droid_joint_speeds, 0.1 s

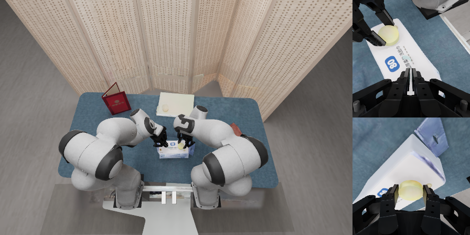R joints 9 -18 12 -168 36 132 -9, 235 -94 125, -30 30 -91, -71 -71 0, 39. L joints -22 -15 -7 -166 -58 134 93, 230 18 128, -28 -51 -82, -88 48 1, 5. Camera -189 -33 1264, 48 -2 -88, 0 -100 2

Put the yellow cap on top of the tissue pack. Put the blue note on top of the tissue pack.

[-0.01, 0.02, 0.00, 0.02, -0.02, -0.01, 0.02, 0.15, 0.07, -0.38, 0.02, -0.03, 0.29, -0.28, -0.35, 0.68]
